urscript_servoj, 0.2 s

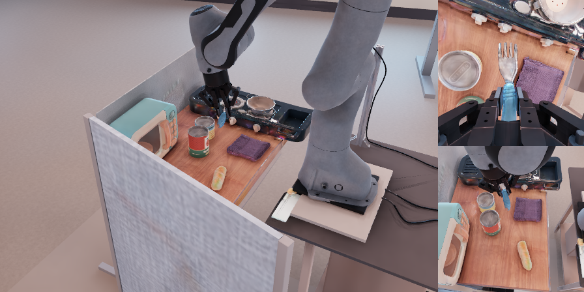R joints -10 -8 6 -157 -7 139 31, 348 -38 117, -17 -8 -98, -94 -27 19, 17. Camera -233 1043 864, 39 -71 -58, -88 -48 0
servoj([-0.1715, -0.1451, 0.1071, -2.7396, -0.1211, 2.4231, 0.5372])
rq_move(204)

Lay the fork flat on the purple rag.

servoj([-0.1808, -0.1735, 0.1013, -2.8390, -0.1409, 2.4867, 0.5425])
rq_move(255)
